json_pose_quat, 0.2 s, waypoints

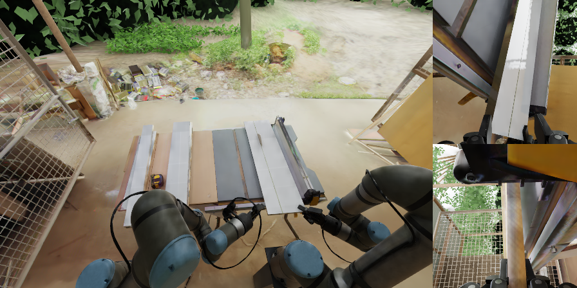R 234 -495 39, 64 77 -3, -5 0 -100, 16. L 228 -277 93, 53 -73 -43, 25 -35 90, 47. Camera -97 -63 970, 66 -3 -75, -8 -100 -2
{"right": {"position": [0.234, -0.495, 0.039], "rotation": [0.660, -0.671, 0.256, -0.222], "gripper": 0.016}, "left": {"position": [0.228, -0.277, 0.093], "rotation": [0.508, 0.804, 0.260, 0.168], "gripper": 0.047}}

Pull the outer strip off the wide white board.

{"right": {"position": [0.233, -0.495, 0.019], "rotation": [0.665, -0.666, 0.245, -0.233], "gripper": 0.000}, "left": {"position": [0.214, -0.287, 0.062], "rotation": [0.575, 0.754, 0.250, 0.196]}}
